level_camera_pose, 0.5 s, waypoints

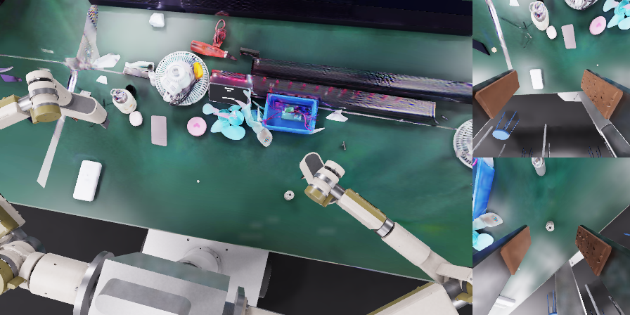R 237 1194 144, -1 100 -1, 43 -1 -90, 59. L -427 1045 320, -2 100 0, 97 2 -25, 84. Camera 1420, 0 98 19, 100 0 0
R559799286499600499543499410059 L393761330498600500597502475084

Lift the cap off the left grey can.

R552824282499600497497497400045 L393762329
